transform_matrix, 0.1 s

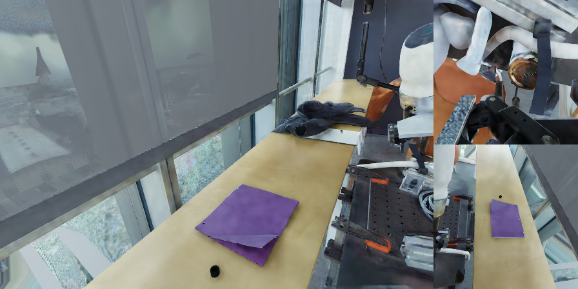R 205 -198 205, -18 -41 -90, 96 12 -25, 77. Camera 316 579 517, 59 -70 -40, -79 -61 -9
matrix: -0.204 0.962 -0.180 0.205 0.906 0.116 -0.407 -0.198 -0.371 -0.247 -0.895 0.205; gripper: 0.077

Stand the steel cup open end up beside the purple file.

matrix: -0.204 0.962 -0.182 0.201 0.908 0.117 -0.402 -0.205 -0.365 -0.247 -0.898 0.201; gripper: 0.078
